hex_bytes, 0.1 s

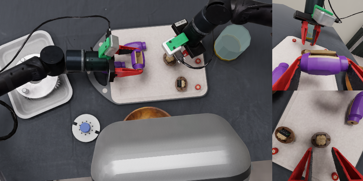R 125 973 287, -36 91 -22, -53 0 85, 33. L 2 926 243, 99 16 3, 9 -38 -92, 67. Camera 1038, 0 99 17, 100 0 0

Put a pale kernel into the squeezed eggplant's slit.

7ED80383780E8077FAA0E800800800800800800B6D
